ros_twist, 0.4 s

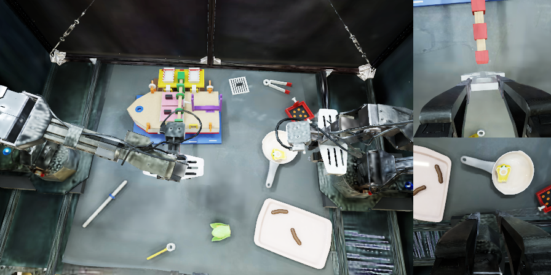R 13 -276 234, 0 16 -99, 100 1 1, 20. L -27 77 132, 23 2 -97, 4 -100 -2, 31. Camera -208 -18 899, 35 2 -94, 6 -100 0

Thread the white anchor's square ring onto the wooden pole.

right_twist: {linear: {x: 0.000, y: 0.000, z: 0.000}, angular: {x: 0.00, y: 0.00, z: 0.00}}
right_gripper: {position: 0.021}
left_twist: {linear: {x: 0.016, y: 0.001, z: -0.002}, angular: {x: -0.02, y: -0.02, z: 0.00}}
left_gripper: {position: 0.019}
